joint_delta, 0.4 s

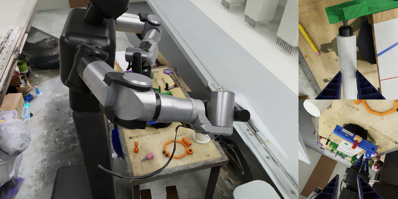R joints -73 -88 77 -78 -154 79 -44, 344 -248 243, -7 73 -68, -81 -44 -39, 30. L joints -81 29 -77 -123 70 87 -110, 196 -18 96, 1 -1 -100, 100 -4 1, 24. Camera 113 -981 905, 9 78 -62, 99 -12 0

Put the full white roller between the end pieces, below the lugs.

R500500500500500500500501 L501505499494501500499476
